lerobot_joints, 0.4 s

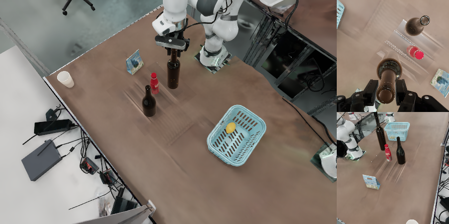R joints -3 -25 7 -115 2 90 -30, 409 45 457, -2 1 -100, 57 -82 -2, 29. Camera 867 509 1268, -26 -29 -92, -74 67 0
{"j1.pos": -2.6, "j2.pos": -24.9, "j3.pos": 7.0, "j4.pos": -115.1, "j5.pos": 2.4, "j6.pos": 89.6, "j7.pos": -30.2, "grip.pos": 45}

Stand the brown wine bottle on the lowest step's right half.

{"j1.pos": -5.4, "j2.pos": -23.7, "j3.pos": 2.7, "j4.pos": -105.9, "j5.pos": 0.6, "j6.pos": 82.9, "j7.pos": -36.7, "grip.pos": 0}
